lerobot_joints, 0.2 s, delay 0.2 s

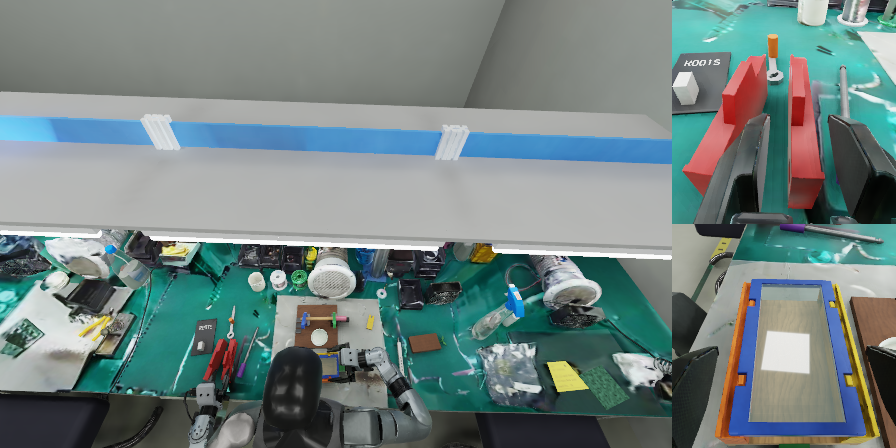R joints -21 -55 29 -10 29 -7 64, 177 -54 82, -11 91 -40, 99 12 0, 81. L joints 53 40 7 -12 -48 -38 -13, 129 307 71, 96 6 -26, 7 -100 1, 33. Camera -48 -66 1090, 64 3 -76, 7 -100 2
{"right_j1.pos": -21.4, "right_j2.pos": -55.4, "right_j3.pos": 28.8, "right_j4.pos": -10.3, "right_j5.pos": 29.0, "right_j6.pos": -6.8, "right_j7.pos": 64.4, "right_grip.pos": 99, "left_j1.pos": 53.2, "left_j2.pos": 40.4, "left_j3.pos": 7.4, "left_j4.pos": -11.6, "left_j5.pos": -48.5, "left_j6.pos": -38.4, "left_j7.pos": -12.7, "left_grip.pos": 40}

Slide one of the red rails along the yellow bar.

{"right_j1.pos": -20.8, "right_j2.pos": -57.1, "right_j3.pos": 27.0, "right_j4.pos": -10.3, "right_j5.pos": 31.1, "right_j6.pos": -7.5, "right_j7.pos": 65.7, "right_grip.pos": 100, "left_j1.pos": 53.2, "left_j2.pos": 40.4, "left_j3.pos": 7.4, "left_j4.pos": -11.6, "left_j5.pos": -48.5, "left_j6.pos": -38.4, "left_j7.pos": -12.7, "left_grip.pos": 41}
